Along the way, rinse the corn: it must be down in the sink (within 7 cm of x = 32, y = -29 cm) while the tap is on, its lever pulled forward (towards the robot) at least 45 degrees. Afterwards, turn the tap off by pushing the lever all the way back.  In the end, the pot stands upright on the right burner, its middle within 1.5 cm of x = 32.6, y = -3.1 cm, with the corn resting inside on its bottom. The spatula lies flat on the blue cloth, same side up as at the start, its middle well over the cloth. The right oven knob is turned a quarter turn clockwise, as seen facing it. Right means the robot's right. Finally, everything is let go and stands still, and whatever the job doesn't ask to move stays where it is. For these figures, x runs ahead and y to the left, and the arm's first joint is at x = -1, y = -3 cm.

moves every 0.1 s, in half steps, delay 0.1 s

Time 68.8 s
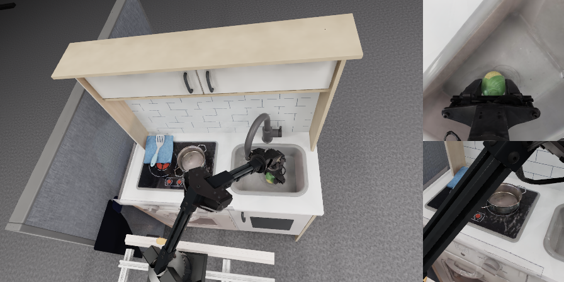C558 R512703329500600501437499577036

R500498500500500500488
R500500500500500500494
R500500500500500500494
R500470500500494500494
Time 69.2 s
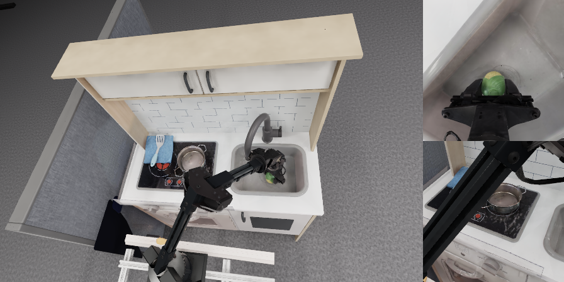C558 R512703329500600501437499577035

R500436500500486500504
R495414495500480500500
R497392495502478498500
R479404468502476498500
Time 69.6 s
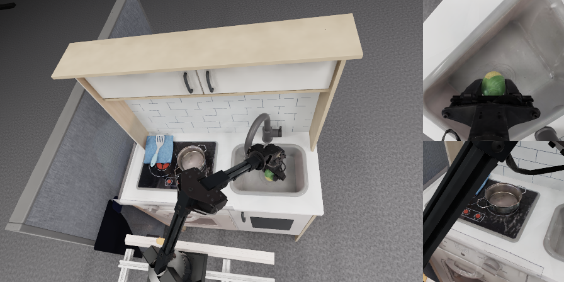C558 R511693328499600500430499571035

R462420446502476498500
R451440450500480498500
R447454462502482498500
R446466469500480500500
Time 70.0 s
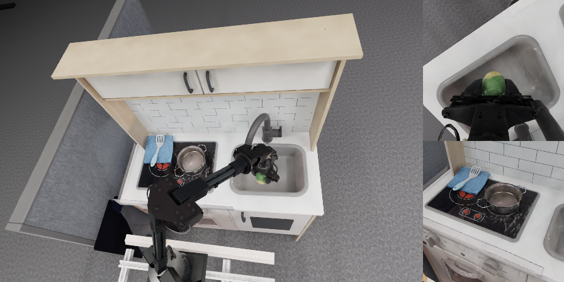C558 R502679319498600500420499560035

R441478489502482498500
R432486506503480496500
R423490512500478498500
R448490510502486498500
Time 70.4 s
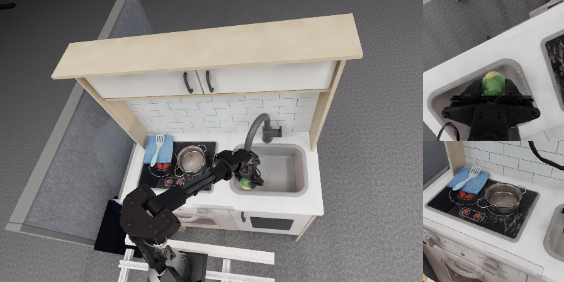C558 R490677316498600499414499550035

R453490519503486496500
R441494527502484498500
R430494534502480498500
R452492525502486498500
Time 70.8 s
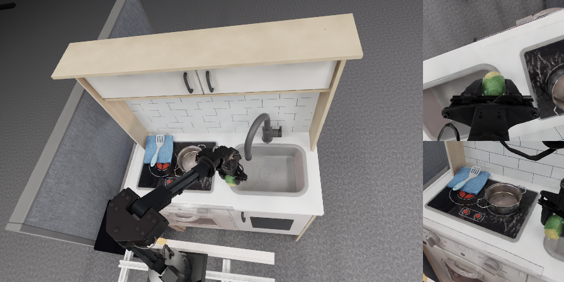C558 R479676319498600499409499541035

R455492528502488498500
R446492536502486500500
R436492545502480500500
R455494531500486498500
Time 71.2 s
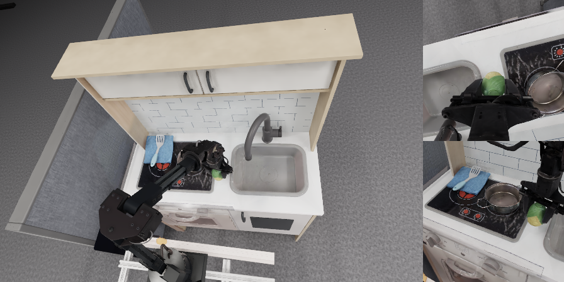C558 R469676325499600499405499532035

R456494534500488498500
R445492540500486500500
R436490545502482500500
R453498529500486502500
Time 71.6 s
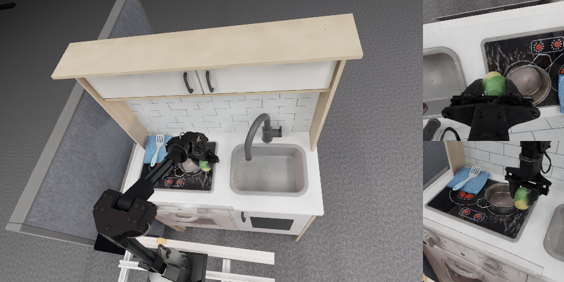C558 R459673333500600502403500523035

R455502528498486502500
R448504536498484500500
R446502536498484500500
R460520522498490500500
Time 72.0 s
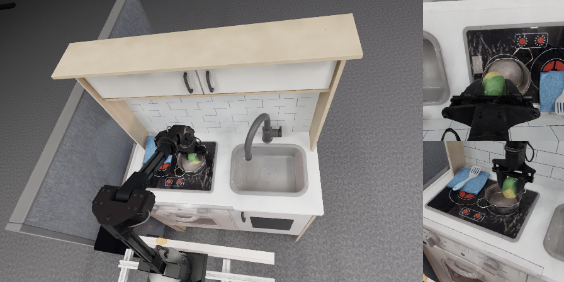C558 R450674339500600502401500514035

R478534511
R485536508
R491520507
R496516501
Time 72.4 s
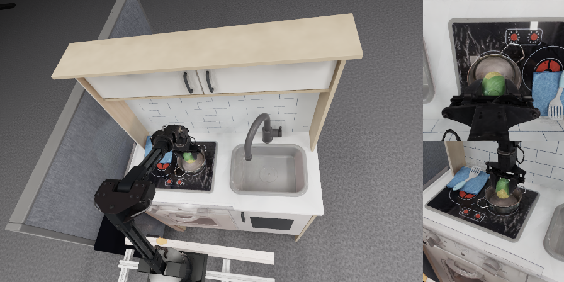C558 R446678342500600501401500511035

R496520499
R496522499
R496520499
R496518499
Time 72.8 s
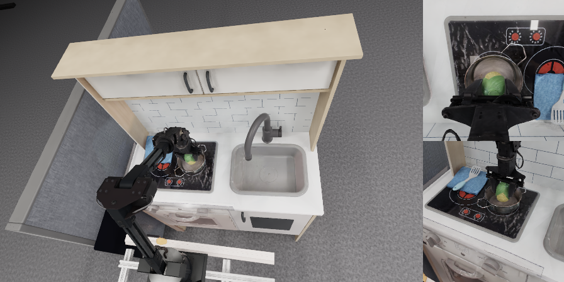C558 R446682342500600502401500511035

R496516499
R496516499
R496514499
R496508499
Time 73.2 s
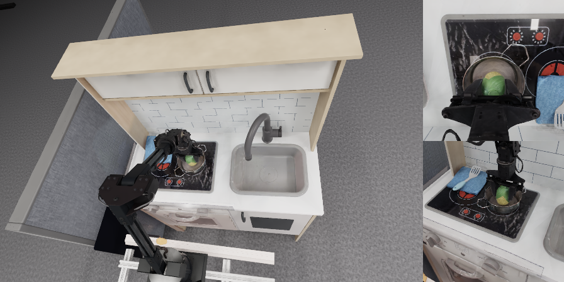C558 R446684342500600502401500511035

R496504499
hold
hold
R498502500500498500518
R498502500500498500518
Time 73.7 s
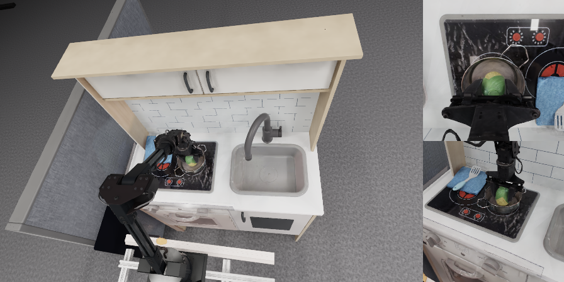C558 R446685342500600502401500511038

R500502498498500500511
hold
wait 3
R498468500
R498440498
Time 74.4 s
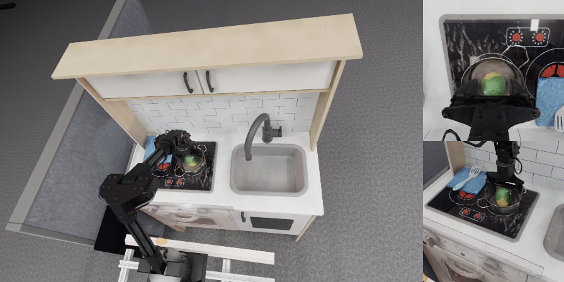C558 R445685341500600500401500511052

R500432490
R501420492504500501500
R501450466507496505500
R501478443515494506500
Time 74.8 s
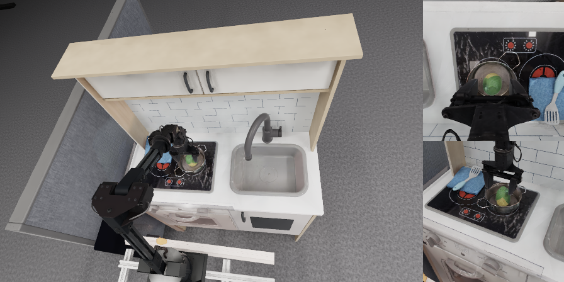C558 R445675338499600497400499510052

R501490454511498506500
R505492454512500504500
R505498442514498504500
R505498428514500504500
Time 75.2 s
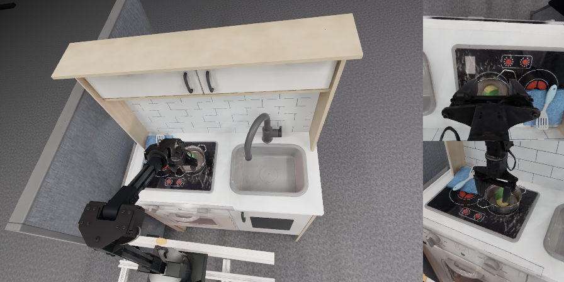C558 R444674327495600504400495506052

R507494457512502502500
R504496458514502500500
R503498444520502499500
R503498430520504499500
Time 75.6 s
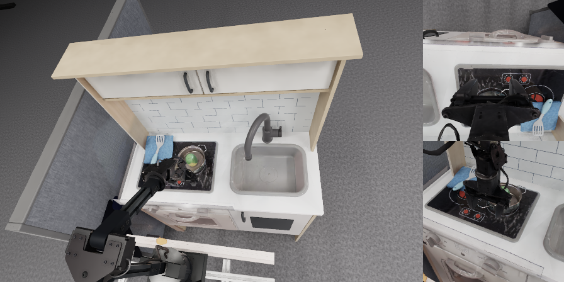C558 R444675316494599512400493506052

R504496458514502498500
R506500460519504497500
R504508446525506496500
R505506442523506493500
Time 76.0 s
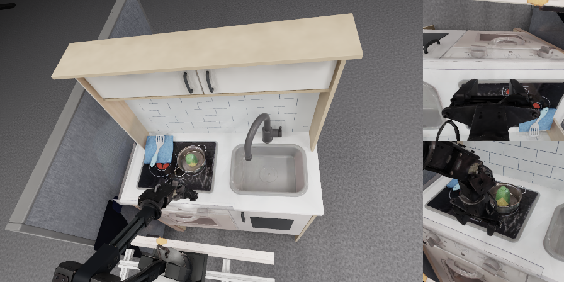C558 R444677305495597523400493507052

R506510462525510496500
R505518479529516498500
R507530483525520494500
R508538487522518491500
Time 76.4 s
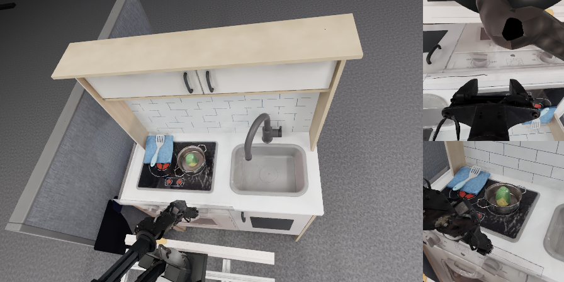C558 R445680298500592540401494515052

R503548490502504484500
R503556490484498475500
R495550493478484474500
R495542491474482474500
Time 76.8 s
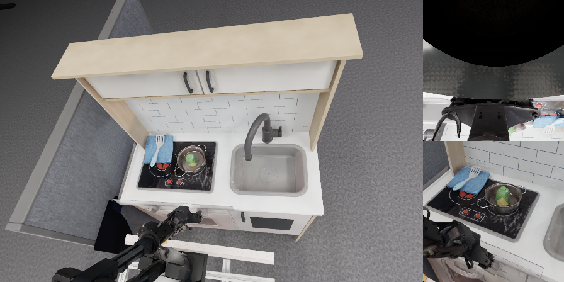C558 R447689297515589544402507519052

R499536496479492468500
R500536502485500467500
R499536506489498466500
R499534504491498464500
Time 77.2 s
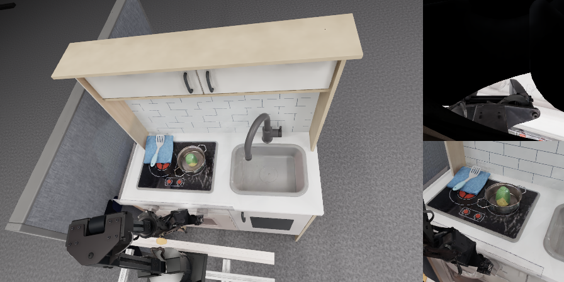C558 R448696295535588532406532513052

R499530504496494463500
R499526506498490463500
R499524506500490464500
R501524508504490464500
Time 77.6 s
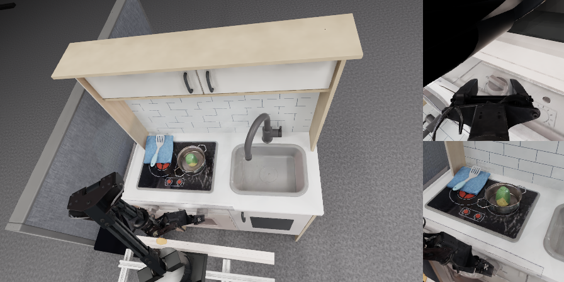C558 R449702296556577531418556510052

R505524509504488472500
R509524509503488480500
R513520510504492488500
R511516510505494495500
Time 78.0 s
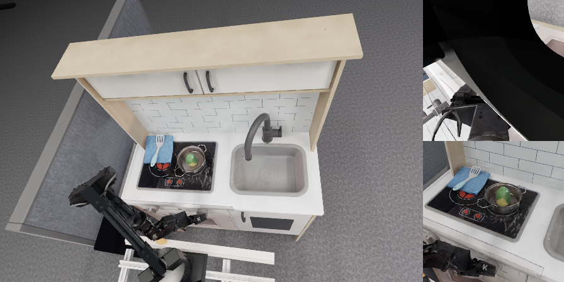C558 R450706298567564538429570507052

R511512508
R507508507
R507508507504502501500
R507510509506500501500
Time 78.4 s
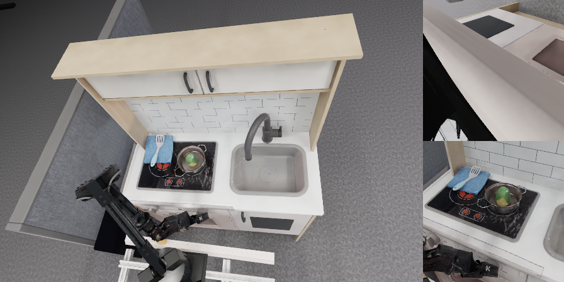C558 R452708299567562541430571506052

R511510508506500501500
R511510508
R507506505
R503502505
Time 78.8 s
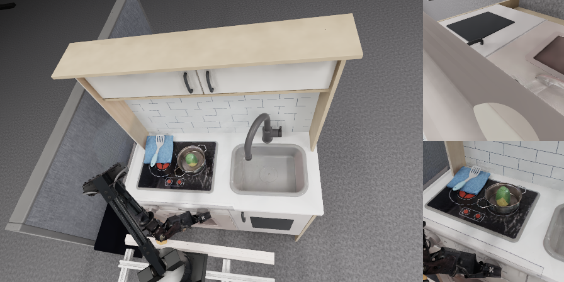C558 R453709299566561543430571507052

R501502504
R499502504
R499500506
R499500506
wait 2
